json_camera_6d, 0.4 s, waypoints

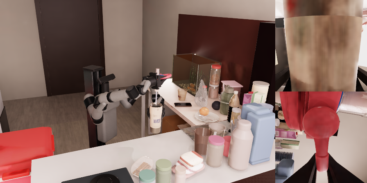R 169 -86 1510, 82 -26 51, -15 -96 -24, 14. L 124 179 1666, -10 54 -84, 99 3 -10, 79. Base. Camera 878, 0 -94 -34
{"right": {"position": [0.169, -0.086, 1.510], "rotation": [-0.551, -0.118, 0.826, -0.154, -0.959, -0.240], "gripper": 0.014}, "left": {"position": [0.124, 0.179, 1.666], "rotation": [0.026, 0.843, 0.537, 0.995, 0.031, -0.097], "gripper": 0.079}, "base": [0.000, 0.000, 0.000]}

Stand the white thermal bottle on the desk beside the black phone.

{"right": {"position": [0.167, -0.041, 1.521], "rotation": [-0.537, -0.096, 0.838, -0.185, -0.956, -0.228], "gripper": 0.000}, "left": {"position": [0.121, 0.172, 1.664], "rotation": [0.026, 0.840, 0.543, 0.994, 0.035, -0.102], "gripper": 0.038}, "base": [0.000, 0.000, 0.001]}
